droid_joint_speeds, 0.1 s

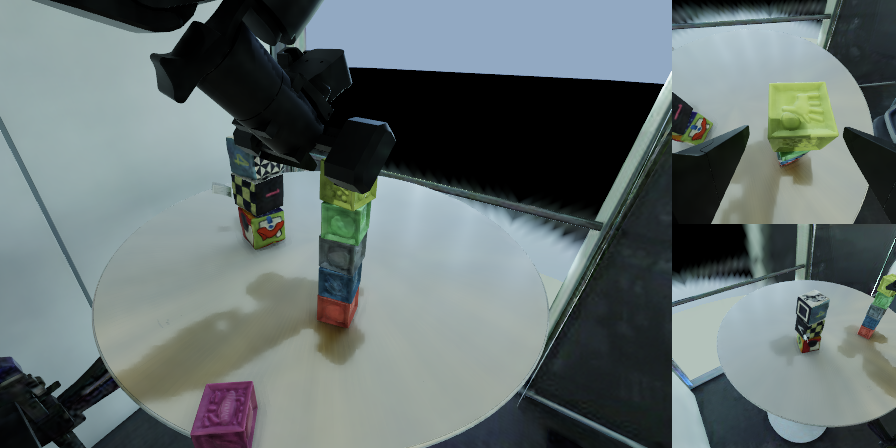R joints -19 114 108 -38 -8 -8, 526 -157 258, 73 -10 -68, -14 -99 0, 86. Camera 229 -350 388, 73 47 -49, 55 -83 3

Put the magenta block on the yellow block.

[-0.02, -1.16, -1.81, 0.79, 0.28, 0.29, 0.00]
